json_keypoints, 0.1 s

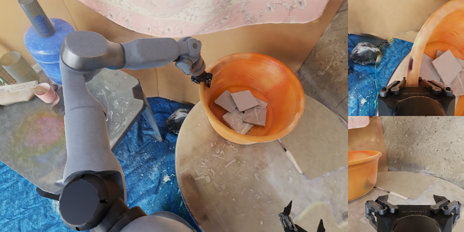R 427 -221 138, 96 14 -24, 14 -99 -2, 102. L 618 355 119, 38 -18 -90, 41 -84 35, 12. Camera 59 57 960, 35 32 -88, 68 -74 0
{"right": {"points": [312.0, -237.9, 167.2, 418.6, -160.5, 139.8, 435.8, -281.1, 136.9]}, "left": {"points": [572.3, 377.6, 227.6, 624.9, 341.9, 124.6, 611.8, 368.9, 113.5]}}

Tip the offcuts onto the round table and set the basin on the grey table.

{"left": {"points": [571.9, 376.5, 232.9, 622.4, 343.9, 128.6, 614.2, 360.6, 121.3]}}
